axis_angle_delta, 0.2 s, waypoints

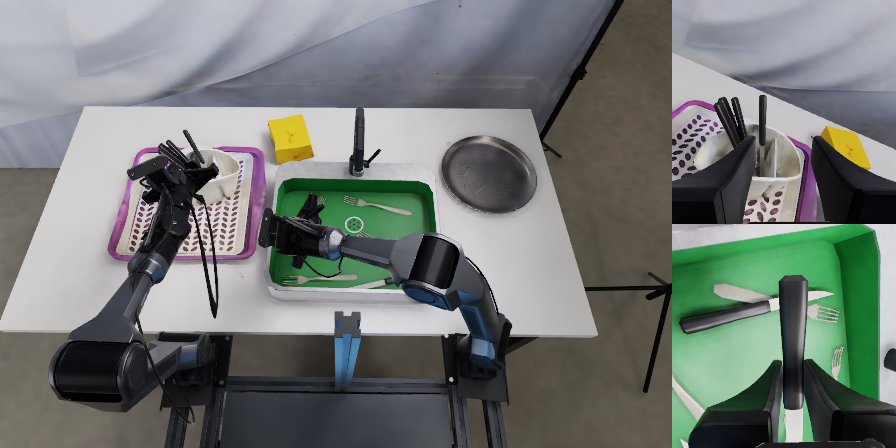R 274 56 116, 50 -9 -86, 82 -25 51, 15. L 363 315 257, 93 12 -34, 22 -93 29, 42. Camera -170 3 974, 47 -1 -88, -2 -100 0

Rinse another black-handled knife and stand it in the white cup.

right position: 3.8 2.9 1.9; rotation: -0.22 -0.94 0.26 22.0; gripper: 0.0
left position: -3.5 0.1 0.1; rotation: 0.49 0.55 -0.68 16.2; gripper: 4.2
